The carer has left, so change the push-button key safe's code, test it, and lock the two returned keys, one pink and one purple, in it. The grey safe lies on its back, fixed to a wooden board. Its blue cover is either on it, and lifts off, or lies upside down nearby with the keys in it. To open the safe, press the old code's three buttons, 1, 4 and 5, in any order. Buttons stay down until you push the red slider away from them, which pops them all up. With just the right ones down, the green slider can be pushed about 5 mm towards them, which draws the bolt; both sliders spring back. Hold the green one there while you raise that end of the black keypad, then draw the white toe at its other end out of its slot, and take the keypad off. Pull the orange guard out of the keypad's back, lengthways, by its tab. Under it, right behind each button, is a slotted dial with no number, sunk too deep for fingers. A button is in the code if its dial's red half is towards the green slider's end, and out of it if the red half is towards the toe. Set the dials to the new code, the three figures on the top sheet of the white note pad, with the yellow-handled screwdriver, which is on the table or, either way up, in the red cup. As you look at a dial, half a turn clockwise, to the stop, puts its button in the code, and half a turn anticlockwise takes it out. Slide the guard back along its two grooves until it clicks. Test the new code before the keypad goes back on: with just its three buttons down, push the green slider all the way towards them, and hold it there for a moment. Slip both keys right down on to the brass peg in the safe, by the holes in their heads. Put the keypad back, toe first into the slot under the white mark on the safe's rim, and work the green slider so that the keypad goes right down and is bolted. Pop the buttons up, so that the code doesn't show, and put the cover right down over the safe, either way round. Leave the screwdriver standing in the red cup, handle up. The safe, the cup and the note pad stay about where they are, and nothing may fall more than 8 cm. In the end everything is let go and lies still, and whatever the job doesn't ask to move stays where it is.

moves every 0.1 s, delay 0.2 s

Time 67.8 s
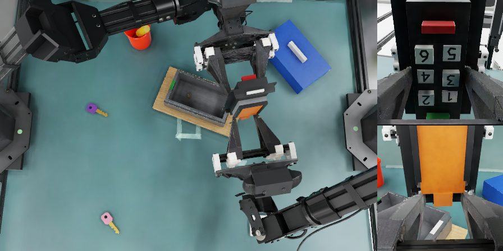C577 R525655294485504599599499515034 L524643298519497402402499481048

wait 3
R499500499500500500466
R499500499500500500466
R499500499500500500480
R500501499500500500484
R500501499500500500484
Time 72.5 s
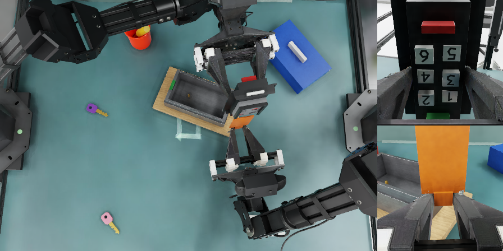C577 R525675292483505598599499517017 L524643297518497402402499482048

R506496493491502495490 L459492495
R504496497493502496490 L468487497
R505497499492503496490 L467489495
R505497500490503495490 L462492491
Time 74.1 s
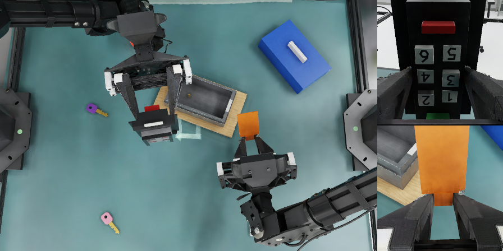C577 R531676287497548588598483512017 L484640284516497401401500484048

R507499501487502496490 L459500477500504501490
R505498501491502498490 L469500482500503501490
R505499501490502498490 L469501481499503502490
R506499501488502497490 L464501479499504502490
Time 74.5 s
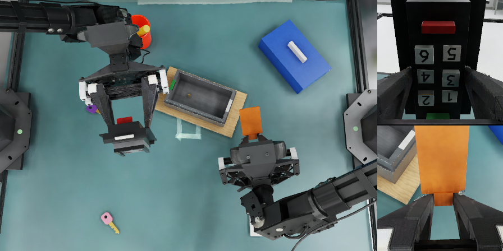C577 R533676287502558581597480511017 L473639278515498401401500485048

R507499501487502497490 L459501476499505502490
R505498501490502498490 L468502481499504502490
R505499500490501498490 L468502481499504502490
R506499500488501498490 L464502479499504502490
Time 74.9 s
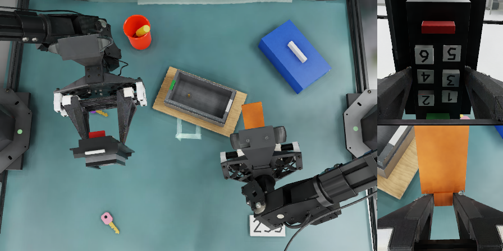C577 R535676288507569572597478511017 L462637272513498401401501487048

R506500501487502498490 L458501477500504502490
R504499501490502499490 L468503482500504503490
R506500501487502499490 L481504490499503503490
R509500501482502499490 L490505494498502503490
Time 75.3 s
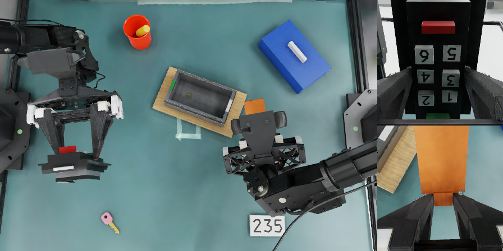C577 R537676288510577563597477512017 L452637267511498401401501489048

R510500502479503500490 L493505496499502503490
R511501502478504501490 L494504497499502503490
R512501501478504503490 L495504497499502503490
R511501500478504504490 L495505497499502503490
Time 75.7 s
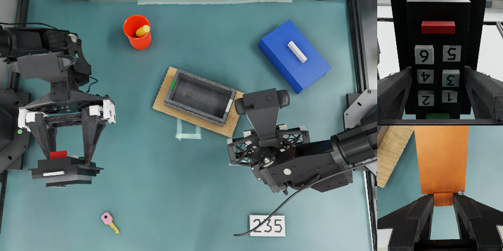C577 R540677289514590542597479514017 L450636265511499401401501489048

R511501500478504505490 L495504497499502502490
R511501501479505506490 L497503498
R511501501480506509490 L499502499
R511501501480507510490
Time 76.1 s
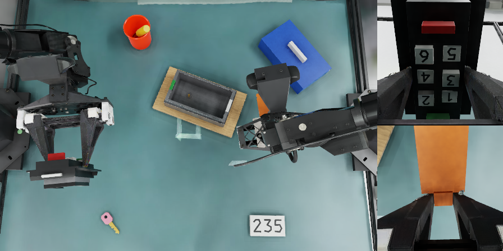C577 R544677290511598519598486515017 L449637265510498400400500490048

R508512499485505509490
R504520499491504507490
R502518497495501504490
R501517498498500502490
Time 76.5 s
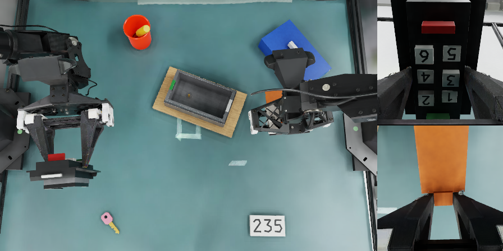C577 R548679291502600498600498509017 L449638265509498400400499491048

R500518499
R500519499
R500517499
R501515499
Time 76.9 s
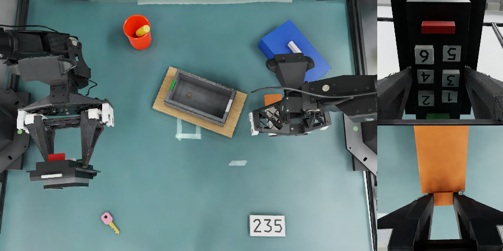C577 R548684290498600496600502508017 L449638265509498400400499491048

R501511499
R501511499
R501512499
R501513499499499498490
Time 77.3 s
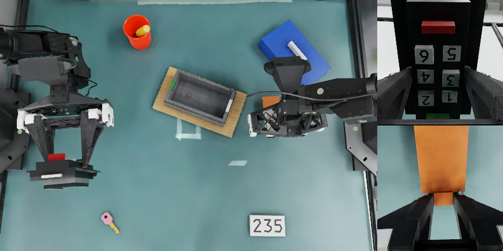C577 R548688290498600496600502509017 L449638265509498400400499491048

R502510499
R502507499
R501505499
R501505499
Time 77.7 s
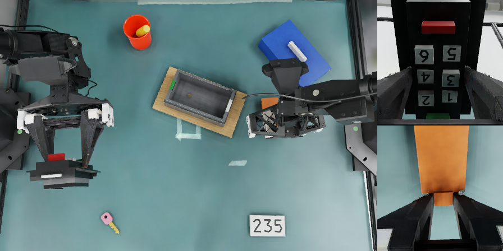C577 R548690290499600495600501509017 L449638265509498400400499491048

R501504499
R501503499
R501502500
hold
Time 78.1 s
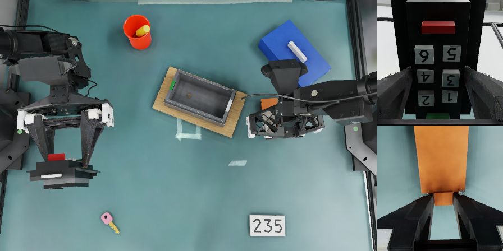C577 R548690290500600495600501509017 L449638265509498400400499491048

hold
hold
hold
R500500500500501500524
R500500500500501500524
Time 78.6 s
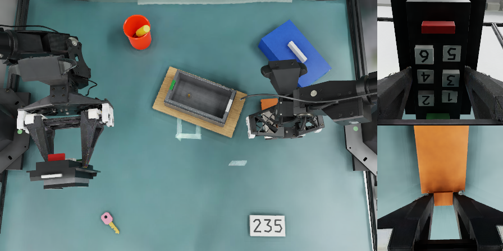C577 R548691290500600495600501509017 L449638265509498400400499491048

R500500500500500500518
hold
hold
hold
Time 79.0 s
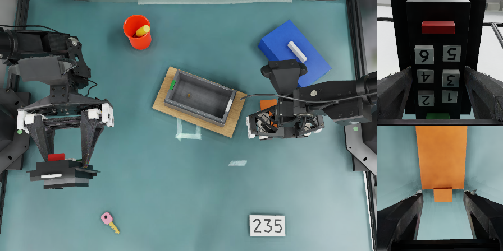C577 R548691290500600495600501509039 L449638265509498400400499491048

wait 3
R500481500500500504500
R499462500500500510500
R498448500500500514500
R497445500500500515500
R487459509502498512500
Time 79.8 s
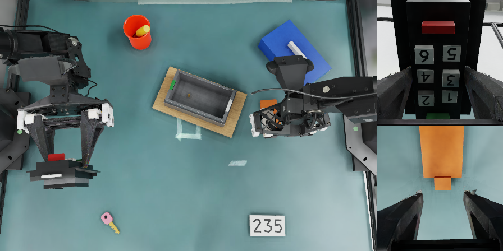C577 R548683290494600495599507510039 L449638265509498400400499491048

R476472518504495508500
R472481519504495506500
R468486521505494505500
R465489523505492504500
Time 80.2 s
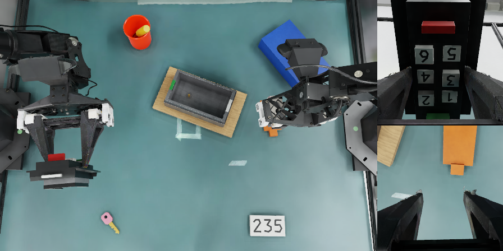C577 R544670294482598497597518513039 L449638265509498400400499491048

R461490526506491504500
R471492519504495503500
R471492519505494504500
R467491521506491504500
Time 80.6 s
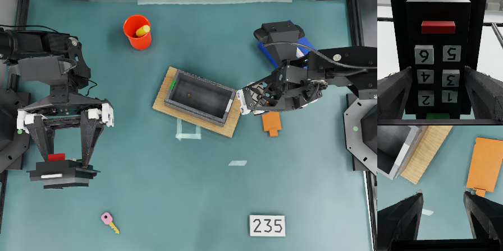C577 R534669302480598500596519522039 L449638265509498400400499491048

R461489526507490505500
R471490520505494504500
R471490520506493504500
R467489522507491505500
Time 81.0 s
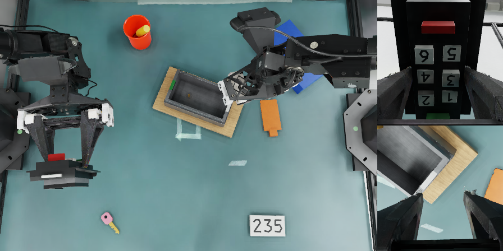C577 R526668307478598504593519532039 L449638265509498400400499491048

R461488526508489505500
R471489520505493505500
R471489520506493505500
R466487523507491505500
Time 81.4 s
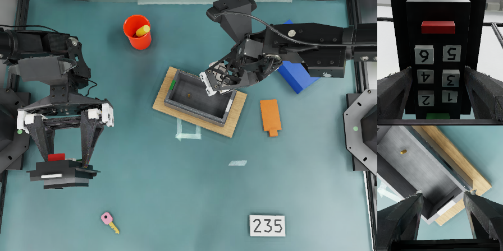C577 R516667315476597508588519544039 L449638265509498400400499491048

R460486526509489505500
R471487519506493505500
R472487520507492505500
R467486523508490505500
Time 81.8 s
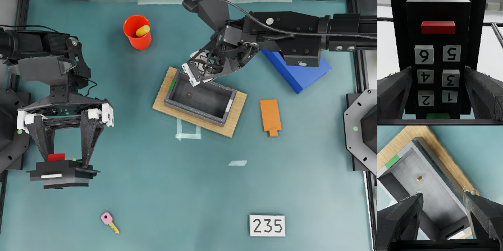C577 R507666322473595512583517554039 L449638265509498400400499491048

R461484527509489506500
R460484529510489506500
R460483529511489506500
R460482527511489506500
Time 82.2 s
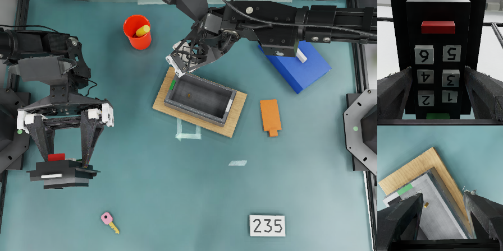C577 R497665329469594516574513565039 L449638265509498400400499491048

R460481527511489506500
R459480528511488507500
R462480527511489507500
R465484525511491506500
